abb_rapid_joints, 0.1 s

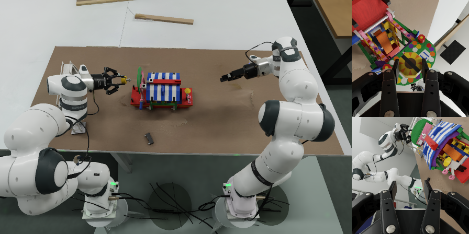R joints 19 8 -38 -117 67 68 -66, 468 -255 278, -23 96 -17, 43 -6 -90, 52. L joints -4 -27 3 -150 -77 131 -17, 485 260 233, 47 -73 -49, 72 0 69, 38. Camera -189 -7 1126, 46 -1 -89, 0 -100 2
T_ROB_R: MoveAbsJ [18.9,8.2,-38.3,-116.8,67.5,68.1,-65.7], vmax, fine, tool0;
T_ROB_R: g_MoveTo 52.1;
T_ROB_L: MoveAbsJ [-3.6,-26.5,3.0,-150.1,-77.0,130.6,-16.9], vmax, fine, tool0;
T_ROB_L: g_MoveTo 38.2;

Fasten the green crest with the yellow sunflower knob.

T_ROB_R: MoveAbsJ [18.9,8.2,-38.2,-116.8,67.5,68.1,-65.6], vmax, fine, tool0;
T_ROB_R: g_MoveTo 51.8;
T_ROB_L: MoveAbsJ [-4.6,-21.3,2.6,-148.6,-81.7,133.6,-10.8], vmax, fine, tool0;
T_ROB_L: g_MoveTo 0.2;
